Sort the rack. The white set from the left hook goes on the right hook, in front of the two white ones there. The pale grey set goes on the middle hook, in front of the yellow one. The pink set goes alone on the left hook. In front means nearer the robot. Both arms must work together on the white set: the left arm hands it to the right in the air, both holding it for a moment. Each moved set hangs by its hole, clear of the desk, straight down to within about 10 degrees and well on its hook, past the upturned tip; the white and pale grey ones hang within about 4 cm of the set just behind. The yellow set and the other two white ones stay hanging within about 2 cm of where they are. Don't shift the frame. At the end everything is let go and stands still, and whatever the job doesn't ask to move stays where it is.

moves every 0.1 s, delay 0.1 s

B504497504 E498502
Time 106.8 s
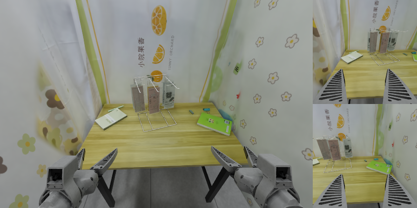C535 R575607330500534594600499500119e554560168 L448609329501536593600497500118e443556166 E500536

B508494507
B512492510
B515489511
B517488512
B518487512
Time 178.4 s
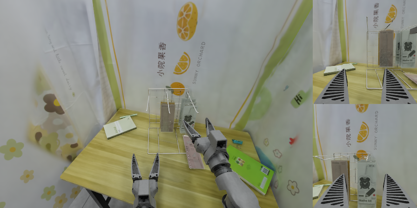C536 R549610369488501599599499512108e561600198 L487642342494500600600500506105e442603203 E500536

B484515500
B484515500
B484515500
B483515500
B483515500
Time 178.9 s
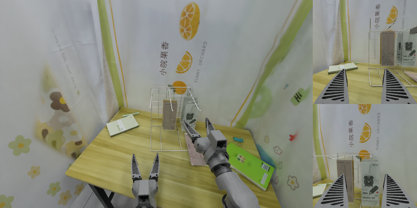C535 R549610369488501599599499512108e562600198 L488643342494500600600500506105e442603203 E500536

B483515500
B484515500
B484514500
B484514500
B484514500
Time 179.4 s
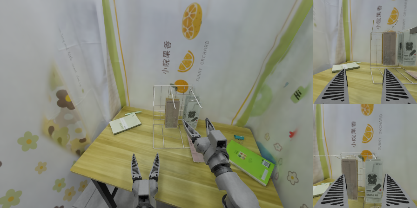C535 R551607370490501599599499510108e560597199 L489639344496500600600500504105e440600207 E500536

B484514500
B484515500
B484515500
B483515500
B483515500
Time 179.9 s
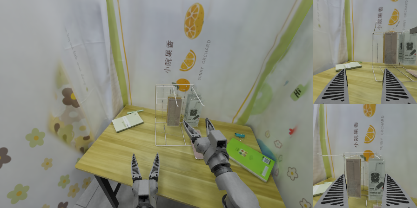C535 R547606366488501599599499512108e560597195 L486639340495500600600500505105e440599201 E500536

B483515500
B484515500
B484515500
B484515500
B484514500
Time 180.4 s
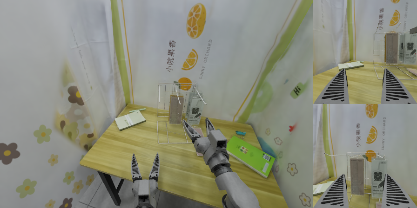C536 R547608366487501599599499513108e560599195 L486641339494500600600500506105e440601200 E500536

B484514500
B484514500
B484515500
B483515500
B483515501
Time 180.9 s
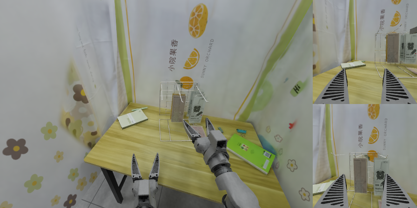C536 R548607366487501599599499513108e561597195 L487639340494500600600500506105e442600201 E500536

B483515500
B484515500
B484515500
B488511500
B491508500
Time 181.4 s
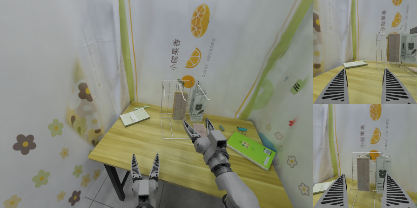C535 R549612367488501599599499512108e562603197 L488645340494500600600500506105e443605202 E500536

B495505500
hold
hold
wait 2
R508509504495500499500
R516518508490501499500
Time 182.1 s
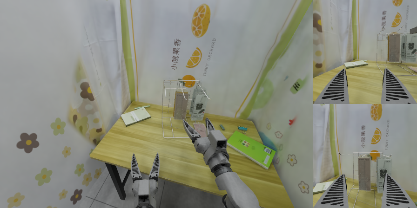C535 R551607368490503599600498510108e559597198 L487639343496500600600500504105e439599205 E500536

R519524511487502500500
R520524513487502500500
R516518511489502500500
R515518512489502500500
R519522513487502500500
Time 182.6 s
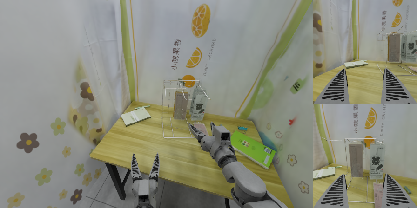C535 R561620373494525597600499506108e560600205 L487639343496500600600500504105e439599205 E500536

R517517512490502500500
R514517513489502500500
R516522515487502501500
R514516513490502501500
R512517515489501500500
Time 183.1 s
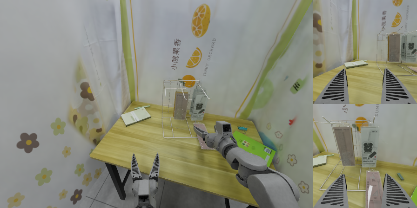C535 R571630378499544590600500502108e562605221 L487639343496500600600500504105e439599205 E500536

R513525517486501500500
R510516516490501500500
R508516517489501501500
R509523518487502501500
R508516517490501500500
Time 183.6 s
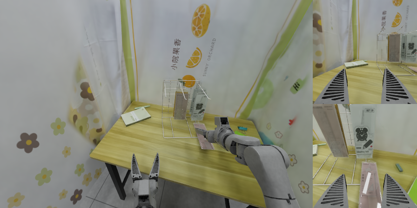C535 R577643384501563578600500499108e563607241 L487639343496500600600500504105e439599205 E500536

R504512515491500500500
R502514513491500500500
R500512514492500501500
R500509512494500501500
R501507509495500500500
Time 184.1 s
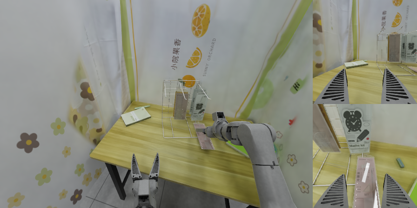C535 R579649390501573569600501498108e566605257 L487639343496500600600500504105e439599205 E500536

R504506506495500499500
R503505505496500499500
R504504505497500499500
R500505505497500500500
R500505504497500500500
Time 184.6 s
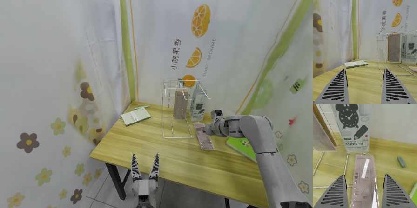C535 R581652392502577564600500497108e573602264 L487639343496500600600500504105e439599205 E500536

R499504504497500501500
R499503503
R499501502
R497500501
R496500501
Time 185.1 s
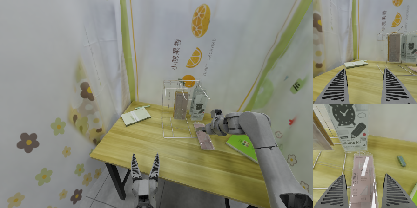C535 R582654393502578562600500496108e575601267 L487639343496500600600500504105e439599205 E500536

R496500501
R497500500
hold
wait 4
R500502502499500500495
R500504503497500500495
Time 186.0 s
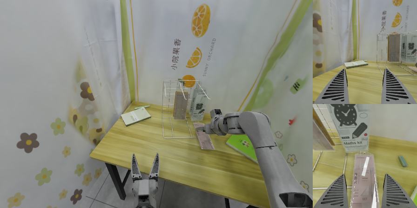C535 R581654393502579561600500497107e575600268 L487639343496500600600500504105e439599205 E500536

R500505504497500500494e509493512
R504504505497500500500
R505503506497500500500
R503503506
R503502504498500500500
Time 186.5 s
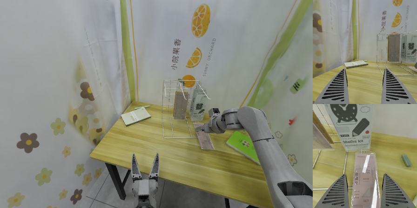C535 R580657395501582557600501498102e578598273 L487639343496500600600500504105e439599205 E500536

R502502504e512493508
R502503504498500500500e514492509
R508503506497501499500
R506502507497501500500
R502503506497500501500e510490511
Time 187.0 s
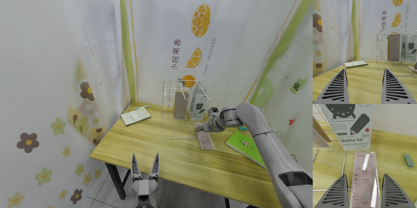C535 R581659397500585553600501497102e581594277 L487639343496500600600500504105e439599205 E500536

R499504504497500501500e513490510
R509500506
R507500507499501499500
R503503506498500500500
R502503506497500501500e511488511
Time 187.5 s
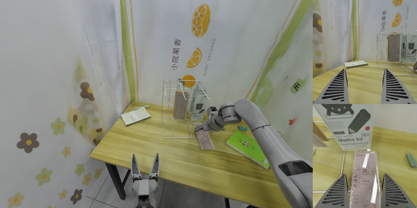C535 R580661398499587549600502498102e584591282 L487639343496500600600500504105e439599205 E500536

R503503506e513487511
R511500509498502499500
R507500507
R501501505e508492505
R499503504e511493502
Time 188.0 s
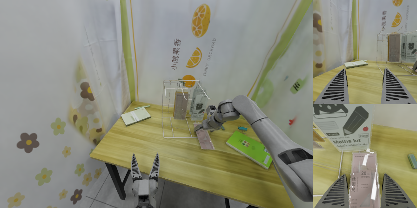C535 R578664399498589545600503499102e587586286 L487639343496500600600500504105e439599205 E500536

R508500506
R506499505
R502502502
R501502502e509495500
R502501502e511495500
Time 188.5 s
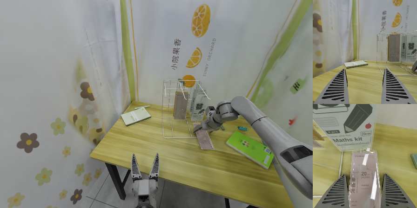C535 R579665399498589545600503499102e589585286 L487639343496500600600500504105e439599205 E500536

R508498504
R505500503
R502501502
R502501502
R501501502e508496500
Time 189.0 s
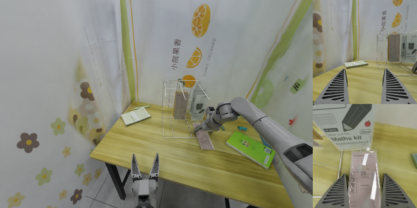C535 R580665400499589545600502498102e592584286 L487639343496500600600500504105e439599205 E500536

R502502502e509495500
R500500500500500500500
R500500500
hold
hold
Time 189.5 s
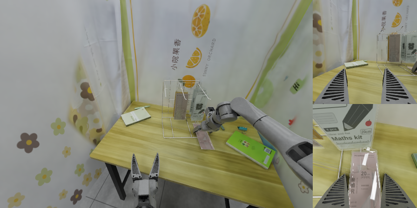C535 R580665400499589545600502498102e593583286 L487639343496500600600500504105e439599205 E500536

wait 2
R500500500500500500495
R500500500500500500495
R501500500500500500490
R501500500500500500490
R499500500500500500490
R498500500500500500490
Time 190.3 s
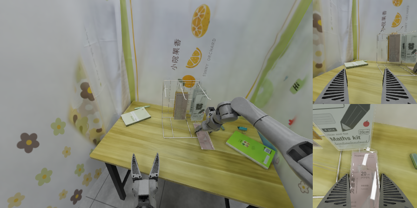C535 R581665400500589545600501498086e593583286 L487639343496500600600500504105e439599205 E500536

R497500500500500501490
R496500500500500501490
R496500500500500501495
R497500500500500501495
R499501500500500500495
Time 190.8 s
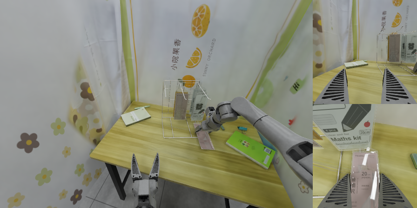C535 R581665400499589545600502498084e594583285 L487639343496500600600500504105e439599205 E500536

R500501500500500500505
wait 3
R500495497502500500500
R500489494503500500500
R502491487504500500500
R503494485504500500500
R503498485504500499500
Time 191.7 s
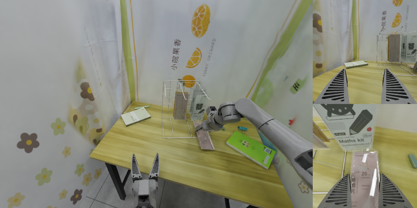C535 R579660397498587550600503499084e597585280 L487639343496500600600500504105e439599205 E500536

R503500490
R502501492502500500500
R502498494
R501498493502501500500
R502498494
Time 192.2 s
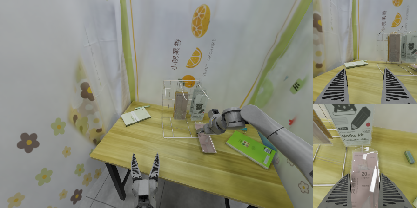C535 R580659393499584554600502499084e601587272 L487639343496500600600500504105e439599205 E500536

R502500494502500500500e509499489
R502499495e510499490
R501500495
R500501497
hold
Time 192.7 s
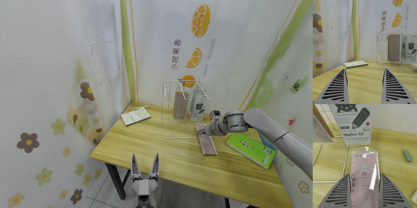C535 R580659390498583555600502499084e604587269 L487639343496500600600500504105e439599205 E500536

hold
hold
hold
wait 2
R494490493507500500500 L492493508
R488480485513500500500 L483486515500502500500
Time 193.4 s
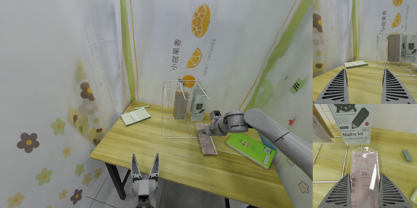C535 R579656391498581559600503499084e605587264 L487638344496500600600500504105e437598205 E500536

R483479475516500499500 L474479522500504500500
R480479472516500499500 L471476525500505500500
R475478472517500500500 L473474530500506500500
R472478474518500500500 L477474534500506500500
R471481478515500500500e490510455 L485477535500506501500
